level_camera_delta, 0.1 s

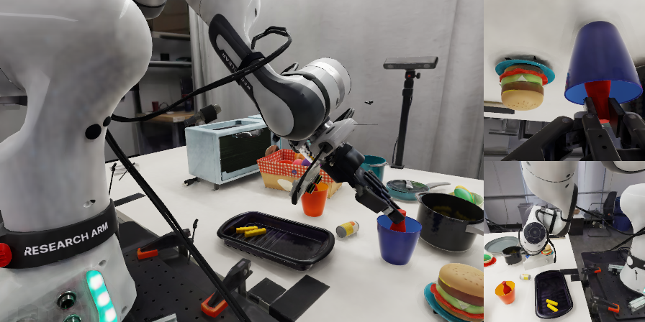R 285 261 514, 66 67 -33, 44 0 90, 19. Camera 360, -1 27 96, 100 4 0

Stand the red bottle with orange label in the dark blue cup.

R505514499500501499482
